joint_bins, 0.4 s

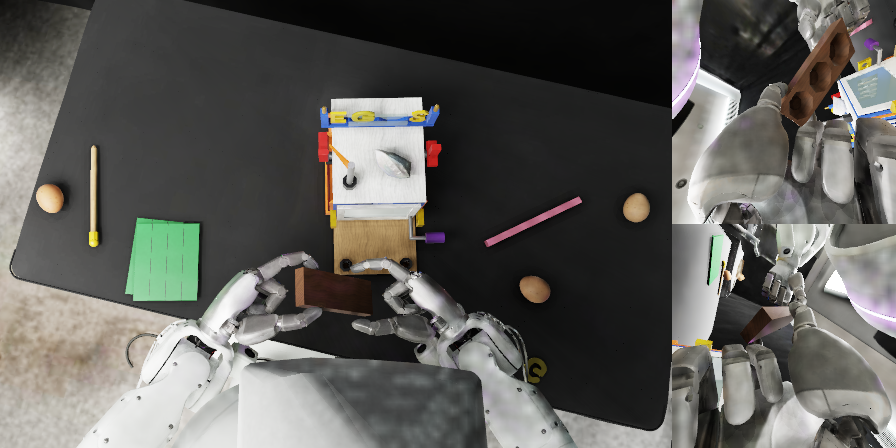R joints 13 -42 42 93 -82 1 28, 266 15 147, -27 96 -5, -95 -26 20, 71, tips -57 -55 200, -55 -141 201, -24 -78 96, -5 -82 91, 16 -87 80. L joints -26 -25 73 111 -90 -9 25, 260 87 206, 30 -95 -7, 93 31 -21, 52, tips -50 65 199, -49 128 200, -25 77 99, -5 79 94, 14 83 85. Camera 245 48 1012, 15 4 -99, 24 -97 0

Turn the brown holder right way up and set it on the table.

128 122 132 127 132 133 134 202 128 128 128 128 128 128 128 128 128 128 128 128 128 128 128 128 128 128 128 128 128 128 81 128 128 128 128 128 128 128 128 128 128 128 128 128 128 128
